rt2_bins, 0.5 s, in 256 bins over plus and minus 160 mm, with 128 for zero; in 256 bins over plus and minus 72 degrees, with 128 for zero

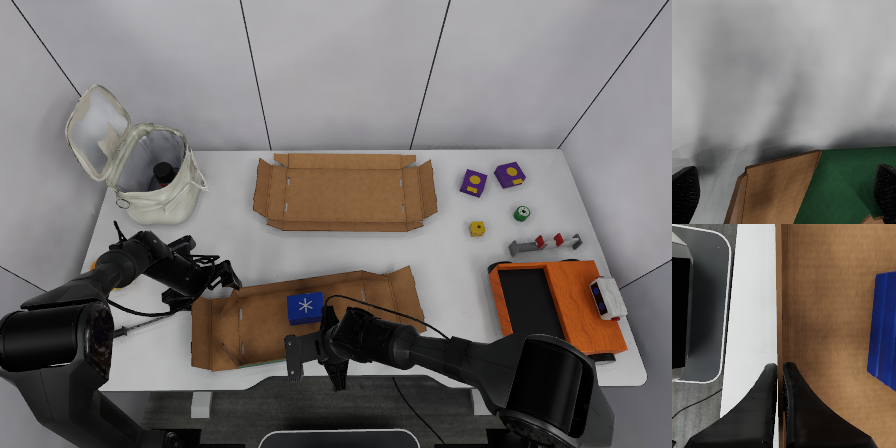R 174 38 50, 9 23 -97, 98 14 12, 3. L 298 265 35, -1 -36 -93, 33 -89 33, 98. Camera 10 19 856, 49 -1 -87, -1 -100 0

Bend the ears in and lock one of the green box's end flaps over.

0 128 128 128 128 128 128 255 131 107 131 134 131 131 1
